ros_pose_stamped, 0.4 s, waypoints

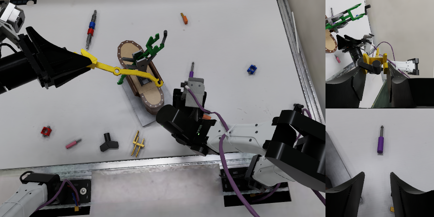R 274 -125 62, 93 -18 -32, -19 -98 1, 44. L 238 124 365, 52 -82 -23, -17 -37 91, 35. Camera -30 -28 804, 33 -1 -94, -7 -100 -1
right_pose: {position: {x: 0.2741, y: -0.1253, z: 0.0619}, orientation: {x: 0.809, y: -0.071, z: 0.581, w: 0.060}}
right_gripper: {position: 0.0443}
left_pose: {position: {x: 0.2376, y: 0.1236, z: 0.3646}, orientation: {x: 0.781, y: 0.083, z: 0.272, w: 0.556}}
left_gripper: {position: 0.0346}

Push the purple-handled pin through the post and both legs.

right_pose: {position: {x: 0.2979, y: -0.1357, z: 0.0609}, orientation: {x: 0.787, y: -0.099, z: 0.605, w: 0.071}}
right_gripper: {position: 0.0451}
left_pose: {position: {x: 0.2376, y: 0.1236, z: 0.3646}, orientation: {x: 0.780, y: 0.082, z: 0.272, w: 0.557}}
left_gripper: {position: 0.0000}
